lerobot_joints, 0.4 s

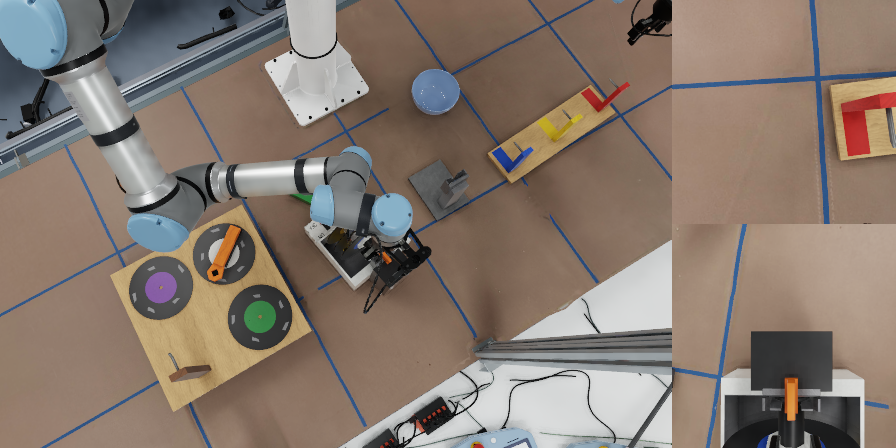R joints 55 -37 87 -108 126 37, 622 -150 256, 0 0 -100, 16 -99 0, 24. L joints -90 -86 -94 -93 -135 2, 465 844 201, 2 4 -100, -7 -100 -4, 87. Camera 787 -377 1445, -22 13 -97, 50 86 0
{"right_j1.pos": 54.8, "right_j2.pos": -36.9, "right_j3.pos": 87.1, "right_j4.pos": -108.4, "right_j5.pos": 125.8, "right_j6.pos": 37.4, "right_grip.pos": 27, "left_j1.pos": -90.2, "left_j2.pos": -85.6, "left_j3.pos": -93.8, "left_j4.pos": -93.4, "left_j5.pos": -134.7, "left_j6.pos": 1.8, "left_grip.pos": 99}

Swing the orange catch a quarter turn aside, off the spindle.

{"right_j1.pos": 54.7, "right_j2.pos": -36.6, "right_j3.pos": 86.9, "right_j4.pos": -108.3, "right_j5.pos": 126.0, "right_j6.pos": 37.3, "right_grip.pos": 28, "left_j1.pos": -90.2, "left_j2.pos": -85.6, "left_j3.pos": -93.8, "left_j4.pos": -93.4, "left_j5.pos": -134.7, "left_j6.pos": 1.8, "left_grip.pos": 100}
